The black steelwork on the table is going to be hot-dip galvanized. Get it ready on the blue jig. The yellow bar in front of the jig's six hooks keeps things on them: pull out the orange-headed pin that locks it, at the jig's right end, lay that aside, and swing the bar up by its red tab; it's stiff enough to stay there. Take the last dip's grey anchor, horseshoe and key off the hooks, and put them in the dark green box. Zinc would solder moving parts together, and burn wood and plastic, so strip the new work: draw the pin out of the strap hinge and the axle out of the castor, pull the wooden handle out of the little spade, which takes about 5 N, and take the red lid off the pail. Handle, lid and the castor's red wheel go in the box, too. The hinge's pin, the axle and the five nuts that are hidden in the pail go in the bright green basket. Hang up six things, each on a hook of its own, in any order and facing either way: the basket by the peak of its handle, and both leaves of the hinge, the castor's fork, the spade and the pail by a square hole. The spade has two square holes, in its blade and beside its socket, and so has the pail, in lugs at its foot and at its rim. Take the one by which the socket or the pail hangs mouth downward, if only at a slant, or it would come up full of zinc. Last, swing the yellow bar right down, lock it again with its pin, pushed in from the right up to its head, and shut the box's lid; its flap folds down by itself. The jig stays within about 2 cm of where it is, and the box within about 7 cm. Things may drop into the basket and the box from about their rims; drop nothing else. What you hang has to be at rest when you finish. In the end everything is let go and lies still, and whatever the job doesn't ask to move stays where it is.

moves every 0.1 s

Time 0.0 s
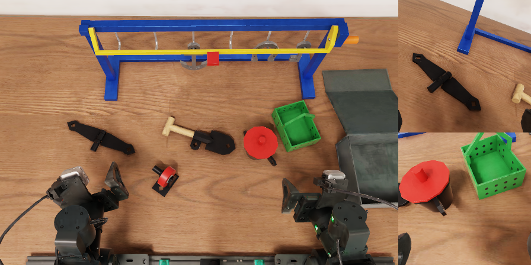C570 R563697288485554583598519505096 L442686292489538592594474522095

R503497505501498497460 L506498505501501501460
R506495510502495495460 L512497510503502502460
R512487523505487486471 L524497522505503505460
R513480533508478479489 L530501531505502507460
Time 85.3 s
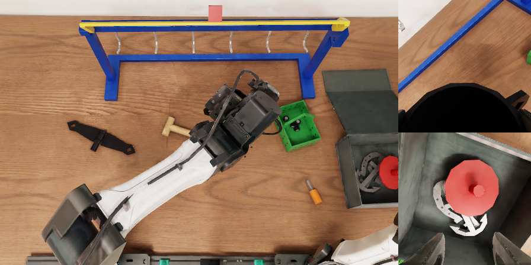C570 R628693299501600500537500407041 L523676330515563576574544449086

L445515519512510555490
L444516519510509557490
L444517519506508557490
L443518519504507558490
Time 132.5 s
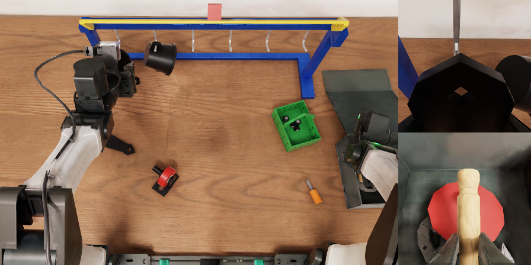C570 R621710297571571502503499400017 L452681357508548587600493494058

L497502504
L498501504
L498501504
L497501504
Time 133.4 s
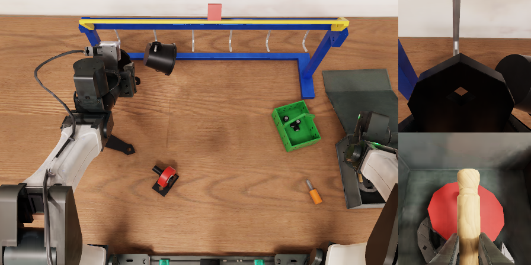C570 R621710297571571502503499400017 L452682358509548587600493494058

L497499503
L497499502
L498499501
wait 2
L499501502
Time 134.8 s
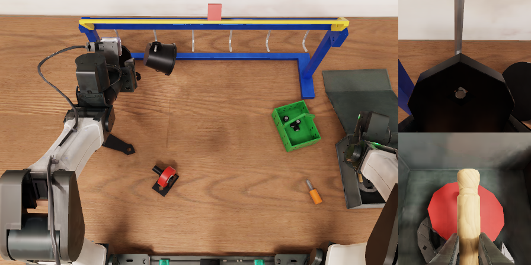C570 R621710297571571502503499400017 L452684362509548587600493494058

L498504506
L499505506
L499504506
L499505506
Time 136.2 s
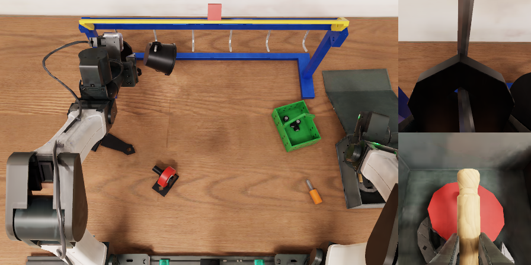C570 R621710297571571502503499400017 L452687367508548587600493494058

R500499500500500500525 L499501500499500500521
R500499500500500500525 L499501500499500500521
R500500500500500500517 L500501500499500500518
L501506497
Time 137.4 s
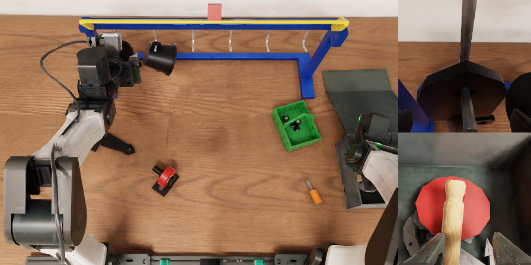C570 R620707293569572497503493400040 L451685365508548587600493494077

R487443511507491499540 L498488468
R469448512509481500540 L498492474
R447464506506469502534 L500502482
R432480501503460504516 L500508486497501500500
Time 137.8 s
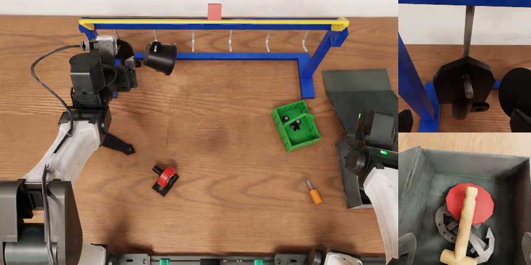C570 R614692295570570513516502401088 L450680361507546588600494495077

R425494494499456505508 L501509488
R423497494498455504500 L501509488
R423500494499455504500 L502508489
R423502493499455503500 L501506489
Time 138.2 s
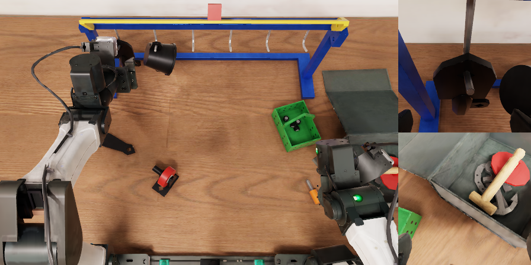C570 R586689293551572548565504424095 L450680360507547588600494495077

R424505491500456502500 L501506489
R424507490500456502500 L501506489
R426510488501457501500 L502506489
R427511488502458500500 L502506489
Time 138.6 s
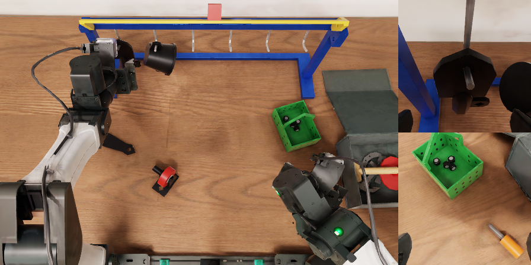C570 R560692290520571568594507465095 L450681359507547588600494495077

R427512488504458500500 L502504492
R429514487504458498500 L501504493
R431518485505457496500 L502504493
R432522484505456495500 L501503495
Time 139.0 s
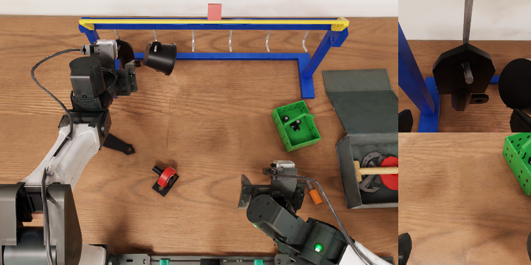C570 R535694289485563576599513509095 L450681359508547588600494495077

R432527482505455493500 L501503496
R432530480506454492500 L501503496
R432535477507453491500 L501503496
R433538475508452491500 L501503496
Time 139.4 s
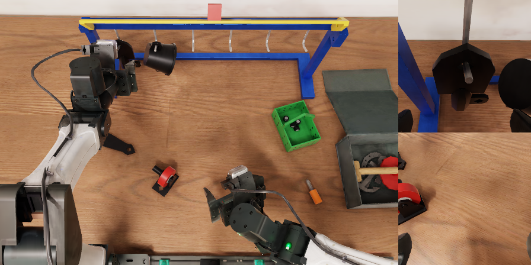C570 R512702287454554571587510549095 L450681359508547588600494494077

R438539475508454491500 L501503496
R443540476507457492500 L501503496
R455536483504468492500 L501502497
R462529491502477494500
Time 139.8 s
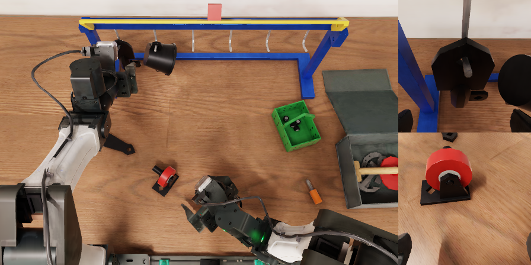C570 R498714284437554556567501574095 L451682358508548587600494494077

R466512500502486499500
R471503503501490502500
R480499501501493502500
R485496499500494502500
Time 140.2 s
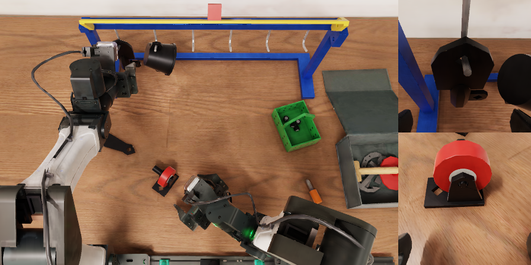C570 R493719285434555552561498579095 L451682358508548587600494494077

R486494498500495503500
R487494498500495503500
R488494499500495503500
R488494499500495503500
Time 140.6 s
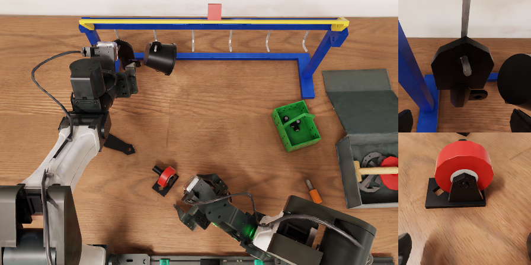C570 R492719285434555551561499580095 L451682358508548587600494494077

R488494499500495502500
R488494498500496502500
R487494498501496503500
R488494498501496503500
R488494498500495502500
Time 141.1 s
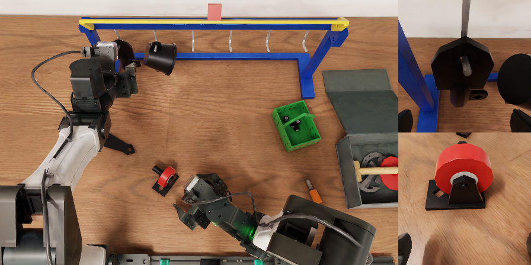C570 R492719285434554551560499580095 L451682358508548587600494494077

R488495497500495502500
R488495497500495502500
R488494498500496502500
R488494498500496502500
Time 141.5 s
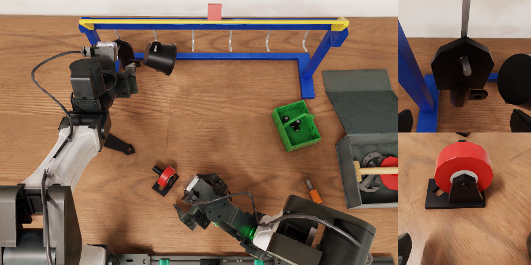C570 R492719285434555551560498580095 L451682358508548587600494494077

R488494498500496503500
R488494498500496503500
R488494498500496503500
R488494497500496503500
R488494497500495503500
R488494497500495503500
R488494497500496503500
R488494498500496502500
R488494498500496502500
R488494497500496503500
R488494497500495503500
R488494497500495503500
R488494497500496503500
R488494498500496502500
R488494498500496502500
R488494497500496503500
R488494497500495503500
R488494497500495503500
R484496497500495503500
R481498498501495503500
R480499499501495503500
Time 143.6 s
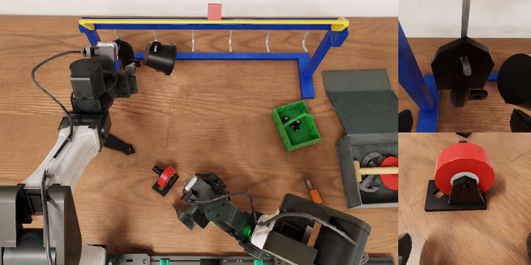C570 R491720285433554551560499580095 L451682358508548587600494494077

R480499499501496503500
R483497498501496502500
R485496497500496502500
R486494497500495502500
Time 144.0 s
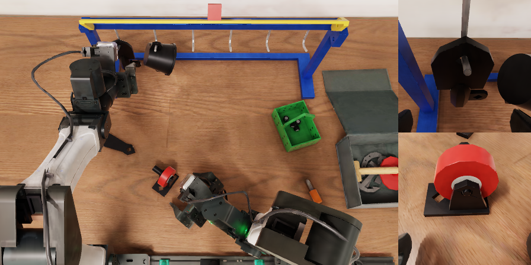C570 R490720286433554551560499580095 L451682358508548587600494494077

R487495496500496502500
R487495496500496502500
R487495496500496502500
R487495496500496502500
R487495496500496502500
R488495496500496502500
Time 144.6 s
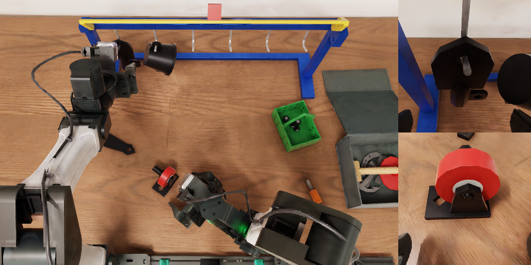C570 R489720286433553551560499580095 L451682358508548587600494494077

R490496496500496502500
R494498496500496501500
R495499496500497501500
R495499496500497501500
R495499496500497501500
R495499496500497501500
R495499496
R495499496
R496499497
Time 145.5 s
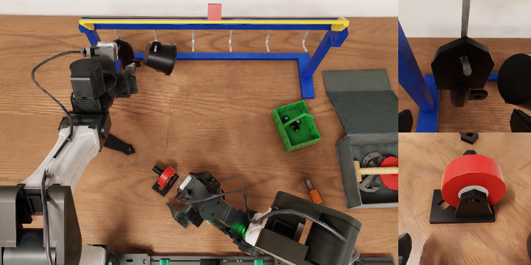C570 R488719286432553551559499581095 L451682358508548587600494494077

R496499498
R496499498
R496499498
R496499498
R497499498
R497499498
R497499498
R497499499
R497499499
R498499499
R498499499
R498499499
R498499499
R494502503
R491505506
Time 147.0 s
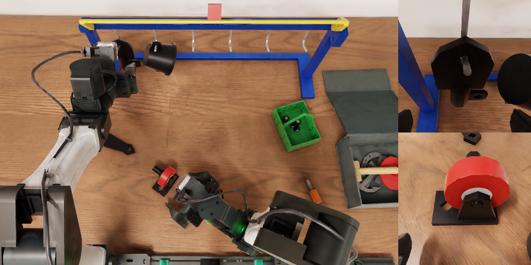C570 R486720286431553550558499581095 L451682358508548587600494494077

R485510510
R483512512
R488512509
R495510507
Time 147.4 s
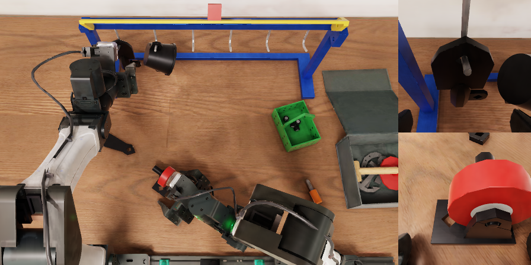C570 R481723288430552549557499582095 L451682358508548587600494494077

R500506505
R502505504
R504505503500501499460
R504505503500501499460
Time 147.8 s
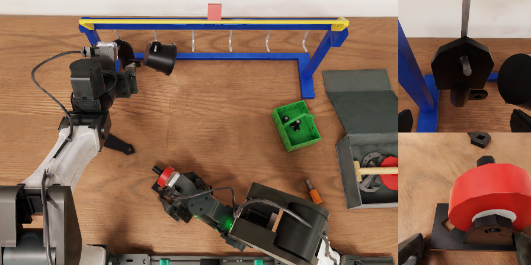C570 R480724288429551549557500582071 L451682358508548587600494494077

R504505503500501498460
R504505502499501498460
R504505502499500498460
R504505502499500498460
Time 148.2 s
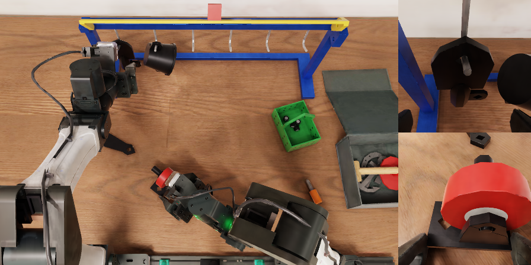C570 R480724289429550549557500582068 L451682358508548587600494494077

R504505502
R504505503
R504505503
R504504502
R504504502
R504504502
R504504502
R504504502
R504504502
R504504502
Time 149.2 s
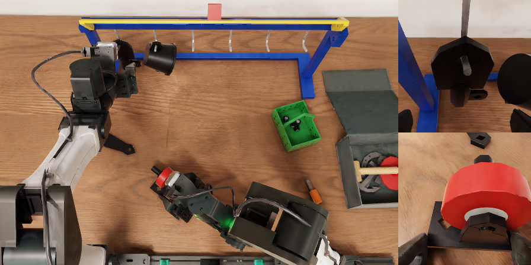C570 R480724289429551549556500583068 L451682358508548587600494494078

R504504502
R504504501
R504504501
R504504500
R504504500
R504504500
R504504500
R504504501
R504504500
R504503501
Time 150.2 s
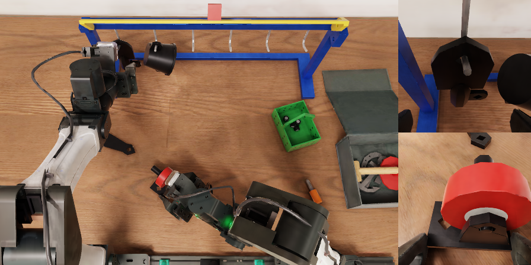C570 R480724289428551548556500583068 L451682358508548587600494494078

R504503501 L503501497497499498460
R504503501 L506503493494499495460
R503503500 L508504487489497490482
R503503501 L511501483486495486500
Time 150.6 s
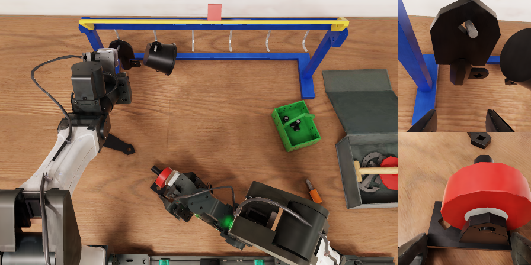C570 R480724289428551548556500583068 L451688352508560580599489498038

R503503501 L516499479481491481500
R503503501 L521493479479488478500
R503503501 L522491479478485478500
R503503501 L522493479477482478500
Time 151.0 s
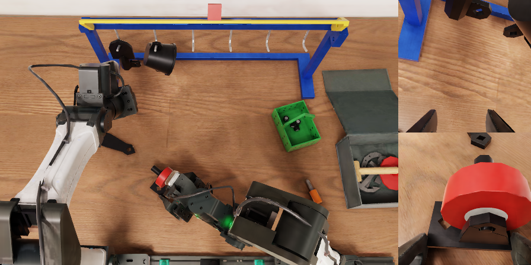C570 R480724289428551548556500583068 L455693338512582556595474517038

R503497502 L522496479476479480500
R502490504500501500490 L522500479475477482500
R501486514 L523505478473475486500
R501483524 L522512476470474488500
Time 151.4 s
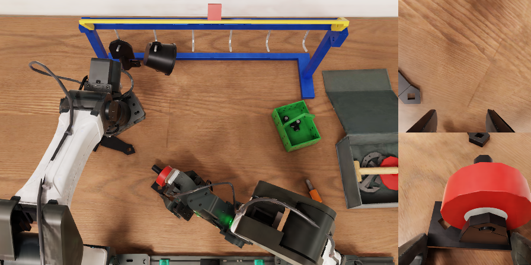C570 R480723289430553547556500583068 L460694327515593533586471543038

R501486534501501501490 L522513477471473492500
R499488537 L521512478471472495500
R496494527502499503490 L520513480474473498500
R493500516502498503490 L519515483477475500500
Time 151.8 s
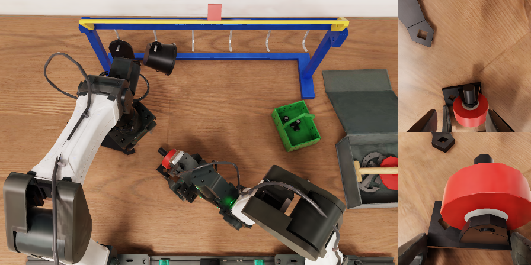C570 R483723301433556550560500580068 L466698315514599502570489570038

R490504505502497503490 L516521491485481500500
R493507502502498502490 L513525498491487500500
R496506499 L509524500495492500500
R498506498 L506524497495495500500
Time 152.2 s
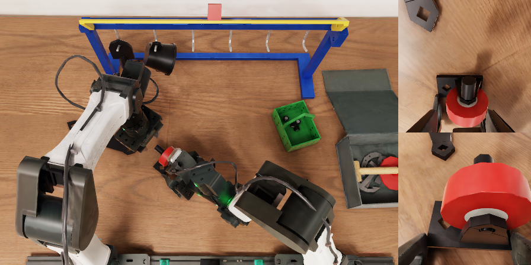C570 R481724303431552550559500581068 L469703314514599494559497581038

R499505498 L504519495495497500500
R499505498 L504514496496499500500
R499505498 L504510497496499500500
R499505498 L504510497496500500500
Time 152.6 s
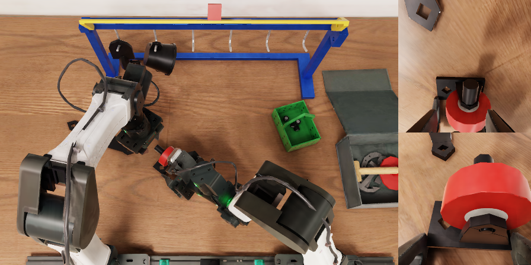C570 R481724303431552550558500581068 L470705313514599493557498582038

R499505498 L503510498496500500500
R500505497 L503510498496500500500
R501505497 L503509498497500500500
R501505497 L503509498497500500500
R501505497 L503509498497500500500
R501505497 L503508498497500500500
R501505497 L503508498497500500500
R501505497 L503509498497500500500
R501505497 L503508498497500500500
R501505497 L503509498497500500500
R501505497 L503508498497500500500
R501505497 L503508498497500500500
R501505497 L503509498497500500500
R501505497 L503509498497500500500
R501505497 L503508498497500500500
R501505497 L503508498497500500500
R501505497 L503509498497500500500
R501505497 L503508498497500500500
R501505497 L503509498497500500500
R501505497 L503508498497500500500
R501505497 L503508498497500500500
R501505497 L503508498497500500500
R501505497 L503509498497500500500
R501505497 L503508498497500500500
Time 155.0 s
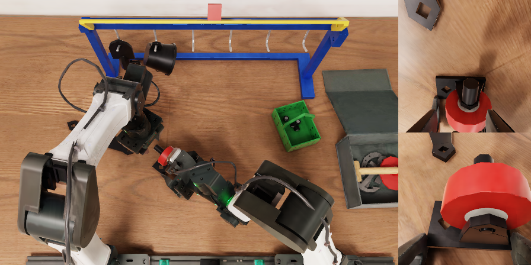C570 R481724303430552550558500581068 L470706313514599492558498582038

R501505497 L502508498
R501505497 L502507498
R501505497 L502507499
R501505497 L504513499
R501505497 L505519500497502500500
R501505497 L507528499497504501500
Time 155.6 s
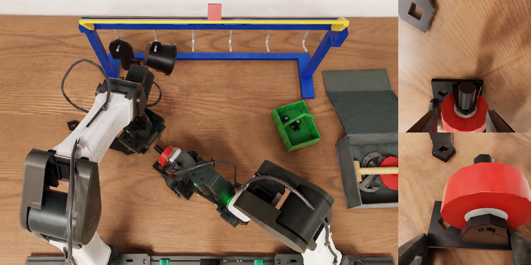C570 R481724303430552550558500581068 L471709314514599493558498581038

R501505497 L508534498497505501500
R501505497 L507530497496505501500
R501505497 L504524496496505501500
R501505497 L502515498498504501500
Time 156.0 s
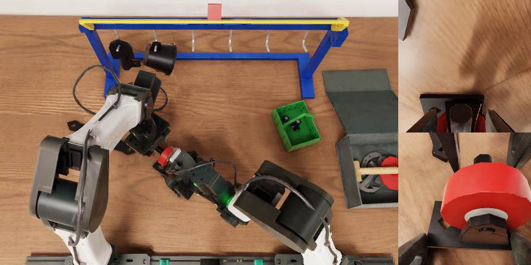C570 R481724303430552550558500581068 L473716314514599491560499580038

R501505497 L501510498498503501500
R501505497 L501508497498502501495
R501505497 L500508497498502501495
R501505497 L500507497498502501494
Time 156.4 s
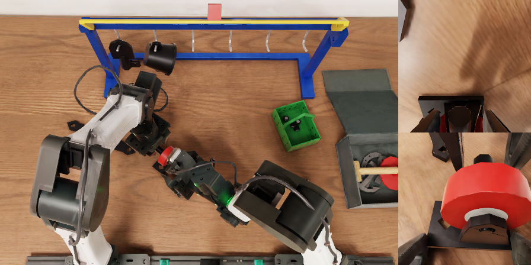C570 R481724303430552550558500581068 L473716314514599491561499579033

R501505497 L500507498498502501494
R501505497 L500507498498502501494
R501505497 L500507498498502501494
R501505497 L500507498498502501494
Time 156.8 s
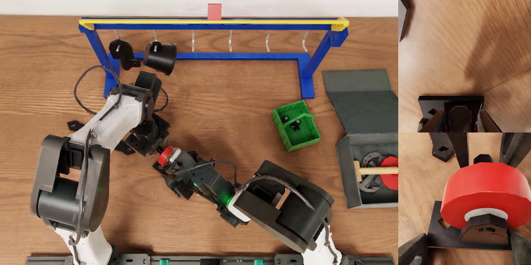C570 R481724303430552550558500581068 L473717314513599490561499579024

R501505497 L500507498498502501494
R501505497 L501506498499501500494
R501505497 L500503499500501500494
R501505497 L500501500500501500494
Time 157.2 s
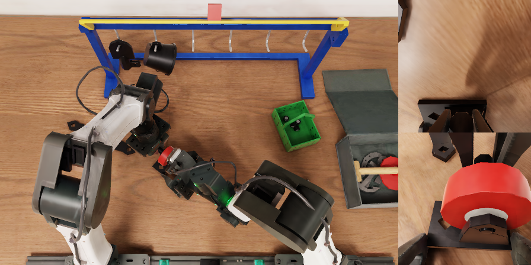C570 R481724303430552550558500581068 L473718313513599489562500578016

R501505497 L500501499500500500494
R501505497 L500501499500500500495
R501505497 L500501499500500500495
R501505497 L496500504501499501507
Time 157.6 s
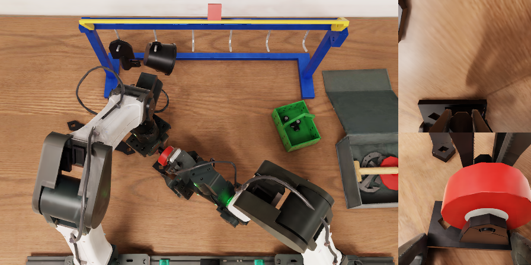C570 R481724303430552550558500581068 L473718313513599489562500578016

R501505497 L492500508502498503500
R501505497 L487500513504498503500
R501505497 L483499518505498504500
R501505497 L478499522505498504500
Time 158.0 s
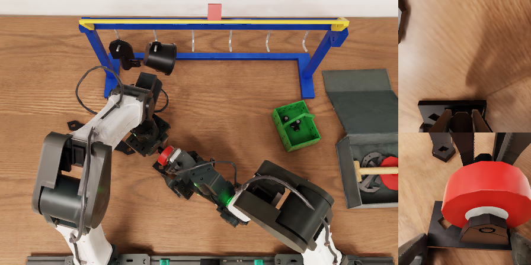C570 R481724303430552550558500581068 L472718314513599490563500578016

R501505497 L471498527505498504500
R501505497 L468498530504498504500
R501505497 L468497530503499503500
R501505497 L473496524501500502500
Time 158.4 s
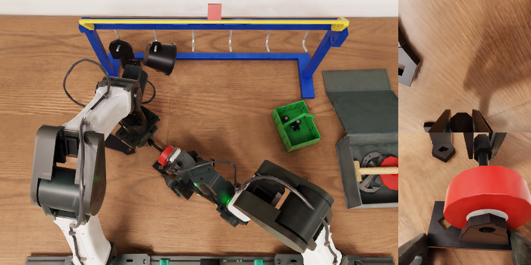C570 R481724303430552550558500581068 L465719320513599490561500579016

R501505497 L479494517499501499500
R501505497 L487494511
R501505497 L492494511
R501505496 L496494510
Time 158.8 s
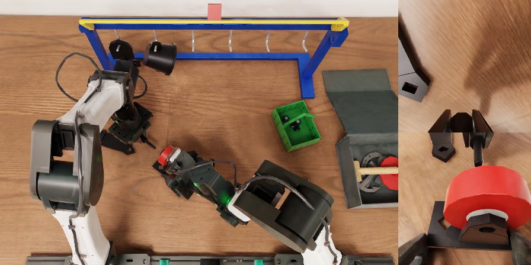C570 R481724303430552550558500581068 L461719321513598487562502578016

R501505496 L497494509
R501505497 L497495509
R501505497 L497495509
R501505497 L497495509
R501505497 L497495509
R501505497 L497494509
